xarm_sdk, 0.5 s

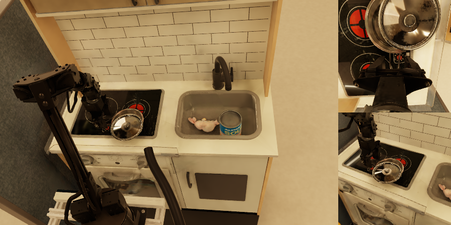R 304 117 35, 0 0 -100, -100 3 0, 39. Camera -191 -258 715, 60 21 -77, 14 -98 -15
arm.set_servo_cartesian([303.7, 117.4, 35.3, -179.8, -0.1, -92.0])
arm.set_gripper_position(655)

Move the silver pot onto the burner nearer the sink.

arm.set_servo_cartesian([303.4, 117.2, 29.2, -180.1, -0.3, -92.1])
arm.set_gripper_position(417)
